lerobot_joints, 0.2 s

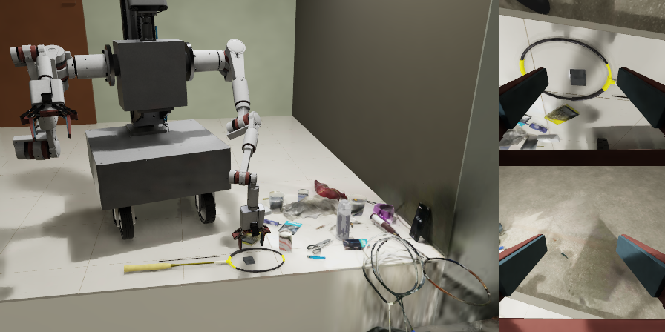R joints 153 -77 -83 -98 11 112 -5, 723 -405 645, 77 -1 -63, -1 -100 1, 78. L joints -135 -100 139 -27 -33 82 -24, 624 220 113, -22 7 -97, -12 -99 -4, 78. Torso joints 11. Base. Camera 1968 -372 977, -86 38 -34, 40 92 0
{"right_j1.pos": 152.9, "right_j2.pos": -77.4, "right_j3.pos": -83.4, "right_j4.pos": -98.2, "right_j5.pos": 10.8, "right_j6.pos": 111.7, "right_j7.pos": -5.1, "right_grip.pos": 100, "left_j1.pos": -135.5, "left_j2.pos": -100.2, "left_j3.pos": 138.7, "left_j4.pos": -26.6, "left_j5.pos": -32.6, "left_j6.pos": 81.6, "left_j7.pos": -24.0, "left_grip.pos": 100, "t1.pos": 10.8, "forward.pos": 0.0, "left.pos": 0.0, "turn_left.pos": 0.0}

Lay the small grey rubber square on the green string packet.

{"right_j1.pos": 152.9, "right_j2.pos": -77.4, "right_j3.pos": -83.4, "right_j4.pos": -98.2, "right_j5.pos": 10.8, "right_j6.pos": 111.7, "right_j7.pos": -5.1, "right_grip.pos": 100, "left_j1.pos": -129.9, "left_j2.pos": -97.0, "left_j3.pos": 138.7, "left_j4.pos": -35.9, "left_j5.pos": -29.0, "left_j6.pos": 81.5, "left_j7.pos": -26.6, "left_grip.pos": 100, "t1.pos": 10.8, "forward.pos": 0.0, "left.pos": 0.0, "turn_left.pos": 0.0}
